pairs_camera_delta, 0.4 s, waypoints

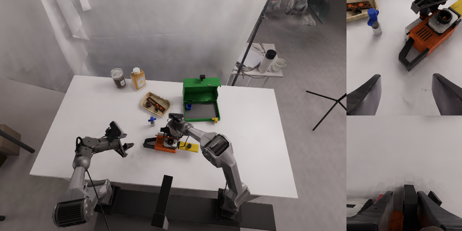R 14 110 1124, 2 34 94, 99 13 -6, 27. L -223 123 959, 56 -1 83, 61 68 -40, 55. Camera 1059, 1 -51 -86

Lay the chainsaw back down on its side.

R: position x=+1 y=-21 z=-54 rotation rx=+3.6 ry=+0.0 rz=-1.8 grip=+5 | L: position x=+0 y=+0 z=+0 rotation rx=+0.1 ry=+0.0 rz=+0.1 grip=+1
